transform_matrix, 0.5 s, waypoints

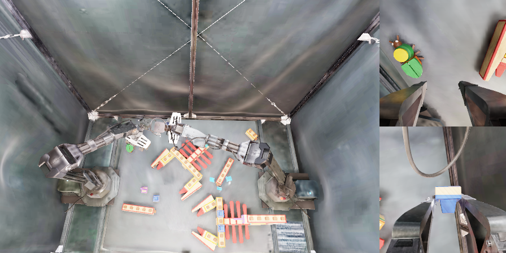R 291 121 171, 48 47 -74, 87 -13 48, 29. L 190 275 107, -3 2 -100, -47 -88 -1, 46. Camera -220 17 1235, 43 -1 -90, 2 -100 2
right matrix: -0.132 0.869 0.476 0.291 0.874 -0.125 0.470 0.121 0.468 0.478 -0.743 0.171; gripper: 0.029
left matrix: 0.884 -0.467 -0.027 0.190 -0.467 -0.884 0.021 0.275 -0.034 -0.006 -0.999 0.107; gripper: 0.046

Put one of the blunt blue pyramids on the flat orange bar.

right matrix: -0.605 0.611 0.510 0.235 0.792 0.397 0.463 0.099 0.081 0.685 -0.724 0.189; gripper: 0.000
left matrix: 0.884 -0.467 -0.027 0.190 -0.467 -0.884 0.020 0.275 -0.033 -0.005 -0.999 0.107; gripper: 0.047
